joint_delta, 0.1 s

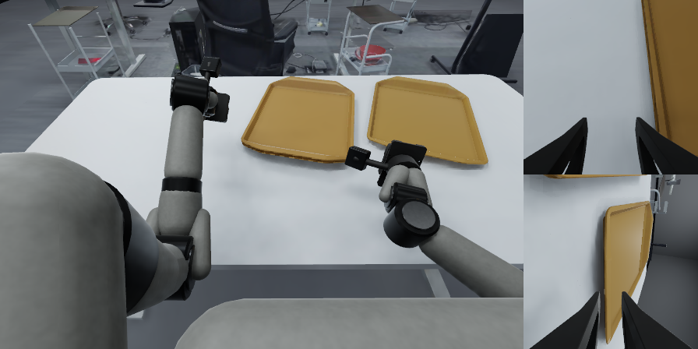R joints 8 52 -28 -143 -72 64 -34, 520 -249 76, 87 -30 -40, 37 -14 92, 17. L joints -14 0 2 -111 -17 70 -29, 677 180 104, 76 -18 -62, -23 -97 -1, 39. Torso joints 480. Base. Camera 65 61 490, 69 1 -72, 0 -100 -1

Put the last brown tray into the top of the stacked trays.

R553528636503616433539499 L515529510457508519482501 B500500500
